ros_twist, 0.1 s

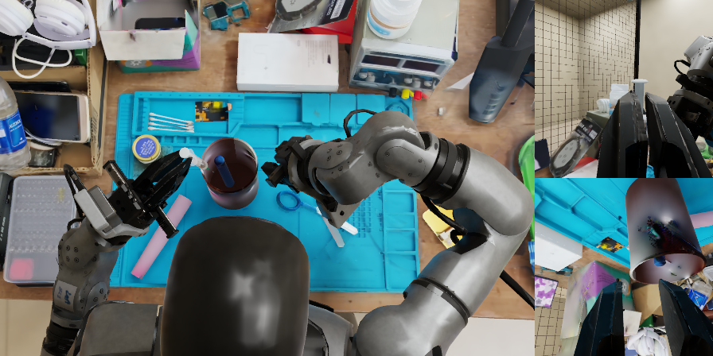R 238 -2 151, 29 48 -83, -81 58 5, 25. L 200 100 246, 58 -66 48, -76 -66 1, 6. Camera 0 -13 955, 26 2 -97, 8 -100 0

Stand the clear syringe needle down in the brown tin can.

right_twist: {linear: {x: 0.000, y: 0.000, z: 0.000}, angular: {x: 0.00, y: 0.00, z: 0.00}}
right_gripper: {position: 0.025}
left_twist: {linear: {x: -0.022, y: -0.001, z: -0.051}, angular: {x: -0.16, y: -0.19, z: -0.02}}
left_gripper: {position: 0.002}
